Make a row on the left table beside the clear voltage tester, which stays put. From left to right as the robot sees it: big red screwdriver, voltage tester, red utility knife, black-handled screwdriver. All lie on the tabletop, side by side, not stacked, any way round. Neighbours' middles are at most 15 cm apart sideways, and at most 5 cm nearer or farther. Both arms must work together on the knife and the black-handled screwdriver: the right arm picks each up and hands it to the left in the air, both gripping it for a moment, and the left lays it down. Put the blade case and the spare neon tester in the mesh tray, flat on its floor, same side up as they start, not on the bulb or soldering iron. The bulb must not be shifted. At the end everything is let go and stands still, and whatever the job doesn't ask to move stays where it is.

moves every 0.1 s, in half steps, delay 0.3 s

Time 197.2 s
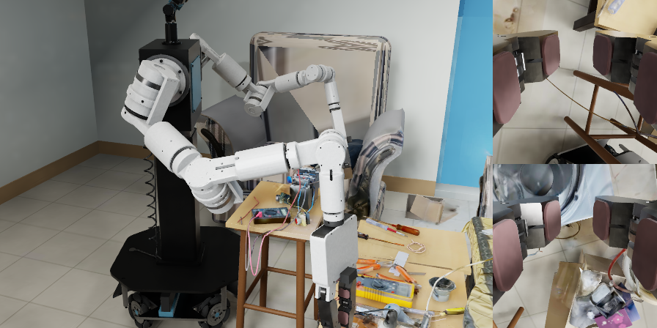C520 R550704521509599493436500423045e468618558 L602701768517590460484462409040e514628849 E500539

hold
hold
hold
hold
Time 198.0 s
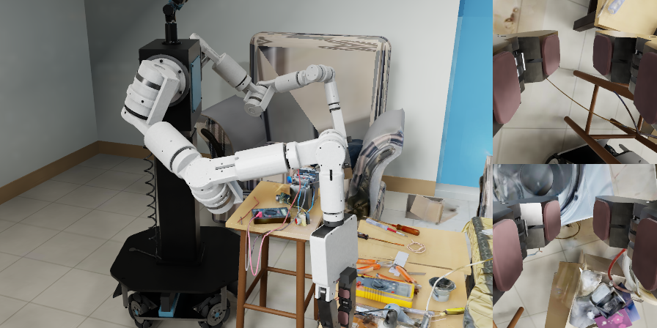C520 R550704521509599493436500423045e467618558 L602701768517590460484462409040e514628849 E500539

hold
hold
hold
hold
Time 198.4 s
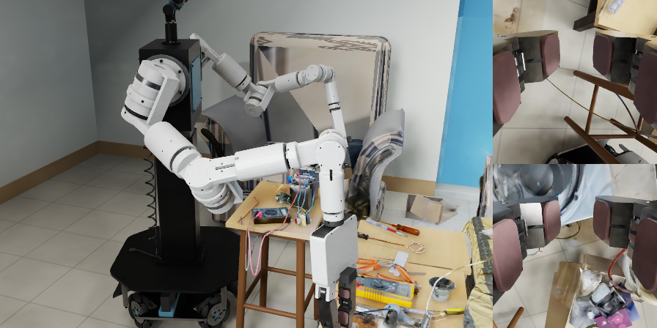C520 R550704521509599493436500423044e467618558 L602701768517590460484462409040e514628849 E500539

hold
hold
hold
hold
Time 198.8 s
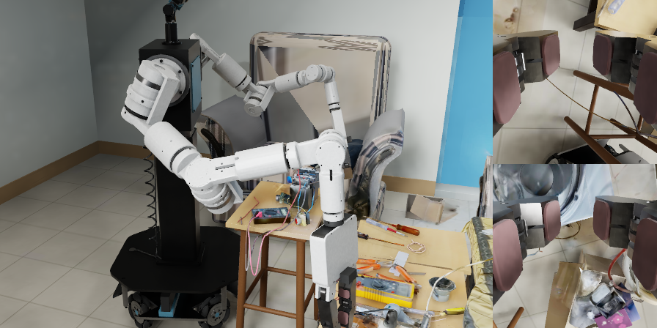C520 R550704521509599493436500423044e467618558 L602701768517590460484462409040e514628849 E500539

hold
hold
hold
hold
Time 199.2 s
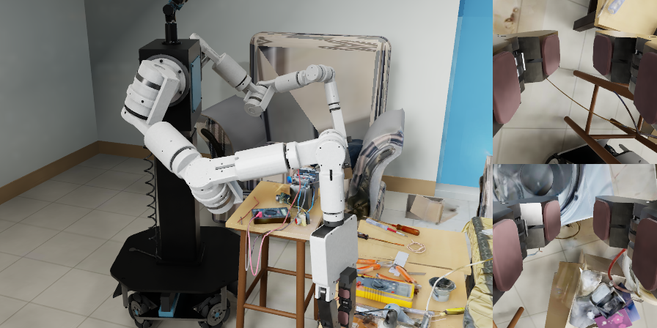C520 R550704521509599493436500423044e467618558 L602701768517590460484462409040e514628849 E500539

hold
hold
hold
hold
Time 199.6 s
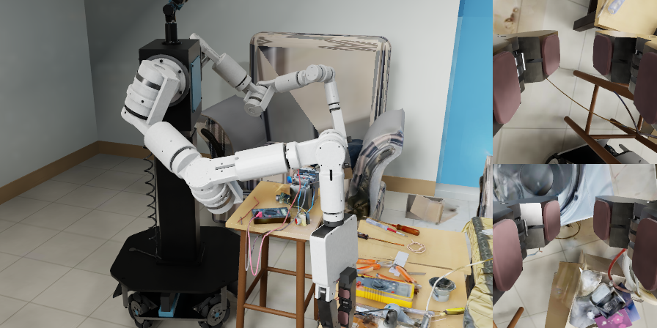C520 R550704521509599493436500423044e467618558 L602701768517590460484462409040e514628849 E500539

hold
hold
hold
hold
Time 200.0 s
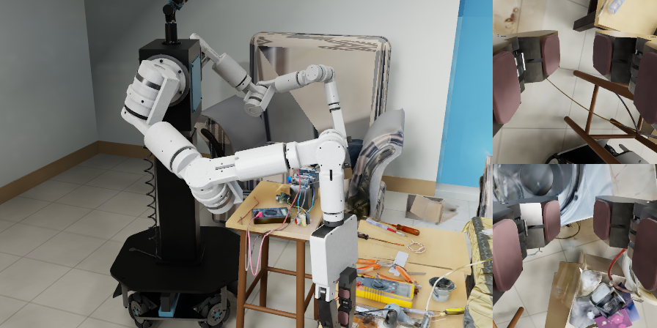C520 R550704521509599493436500423043e467618558 L602701768517590460484462409040e514628849 E500539

hold
hold
hold
hold
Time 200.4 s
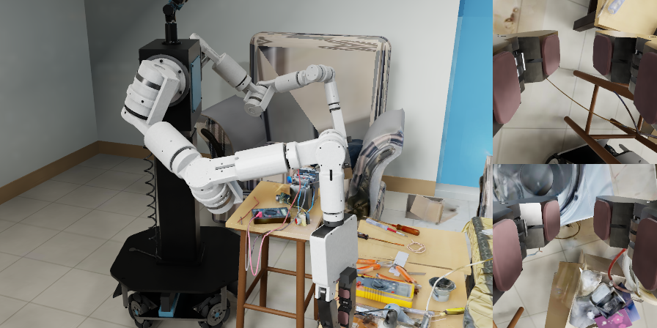C520 R550704521509599493436500423043e467618558 L602701768517590460484462409040e514628849 E500539

hold
hold
hold
hold
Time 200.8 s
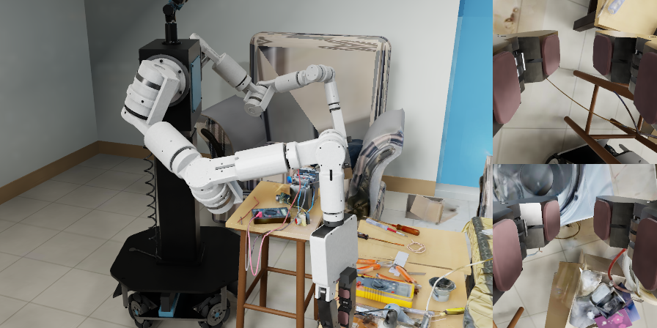C520 R550704521509599493436500423042e467618558 L602701768517590460484462409040e514628849 E500539

hold
hold
hold
hold
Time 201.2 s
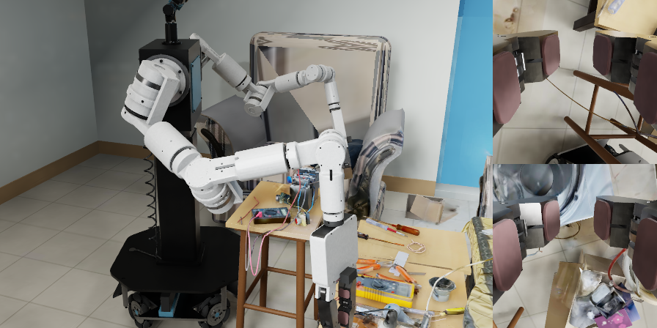C520 R550704521509599493436500423042e467618558 L602701768517590460484462409040e514628849 E500539

hold
hold
hold
hold
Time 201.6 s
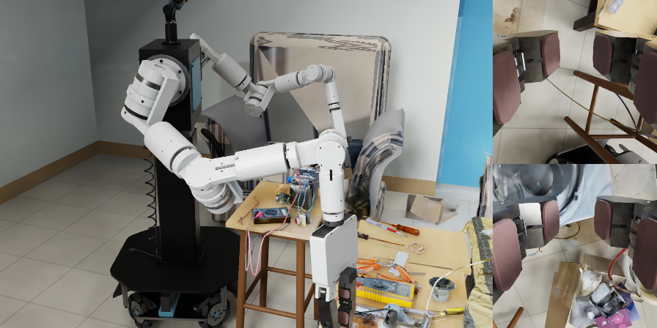C520 R550704521509599493436500423042e467618558 L602701768517590460484462409040e514628849 E500539

hold
hold
hold
B499499506
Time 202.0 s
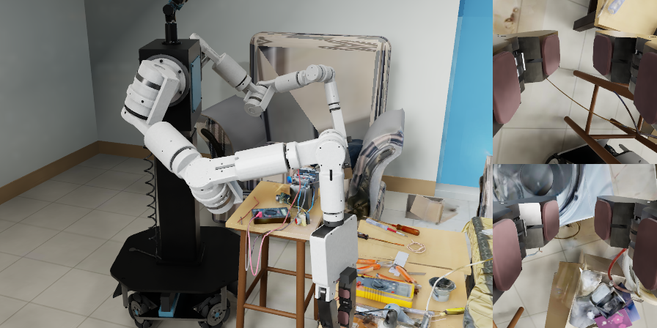C520 R550704521509599493436500423042e467618558 L602701768517590460484462409040e514628849 E500539

B499499511
B499499517
B499499518
B499500521
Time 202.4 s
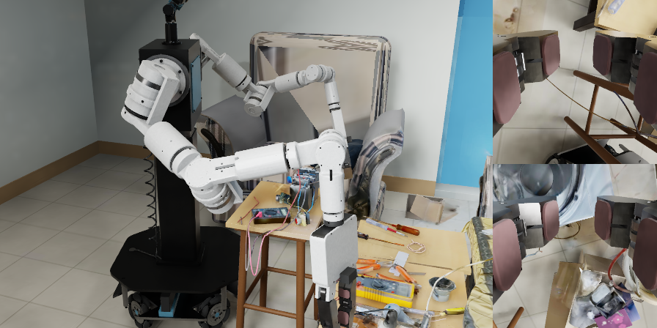C520 R550704521509599493436500423042e468618558 L602701768517590460484462409040e514628850 E500539

B499500523
B499500523
B500500523
B500500523
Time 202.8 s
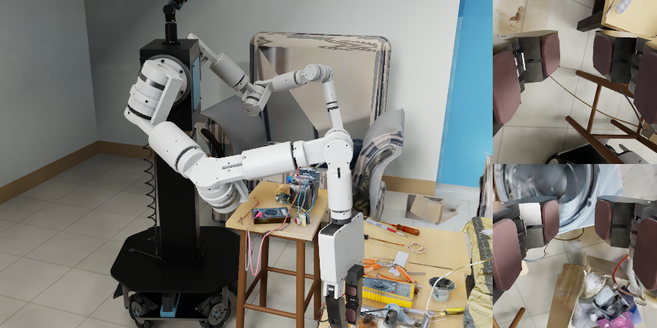C520 R557704525509599493438500421042e473618559 L600701773519590461487462408040e510628852 E500539

B500500523
B500500523
B500500523
B500500523
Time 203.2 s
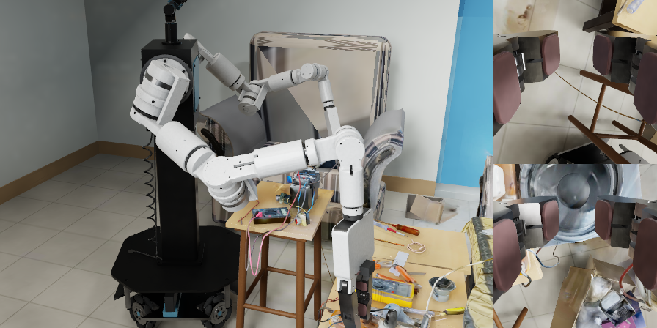C520 R565704530510599493441500419042e480618561 L599701780520590461490462408040e505628855 E500539

B500499523
B500499523
B500499523
B500499523
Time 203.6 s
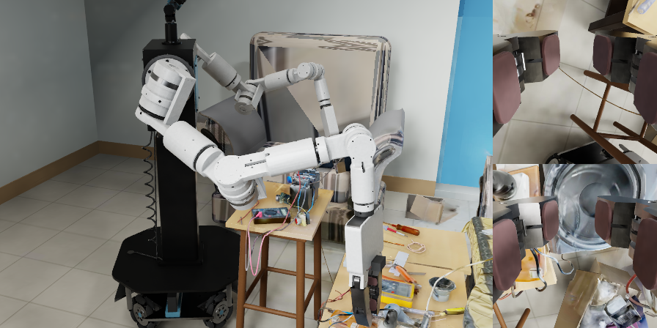C520 R573704535510599494445500417042e486618563 L596701787522590462494462407040e500628858 E500539

B500499524
B500499523
B500499524
B500499523
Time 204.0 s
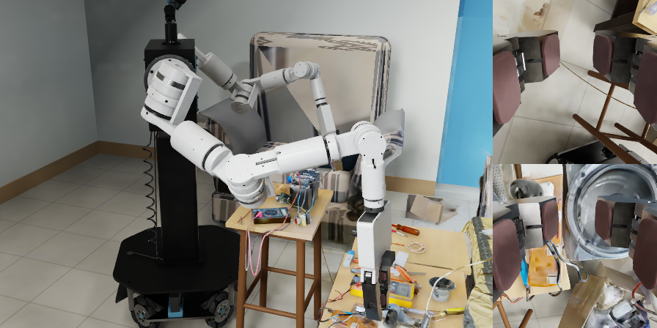C520 R580704541510599494448500415042e493618565 L594701793523590463498462407040e495628861 E500539

B500499523
B500499523
B500499523
B500499523
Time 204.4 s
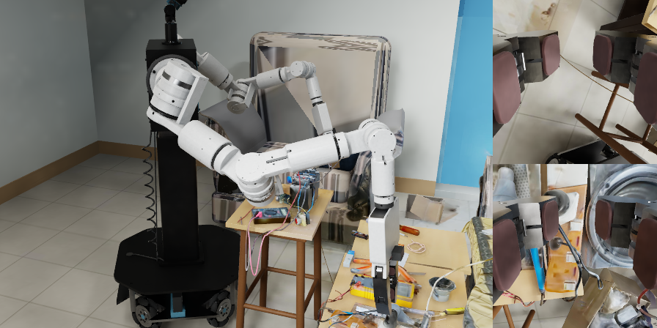C520 R588704547510599494451500413043e499618568 L591701800525590464501462407040e490628863 E500539

B500499523
B500499523
B500499523
B500499523
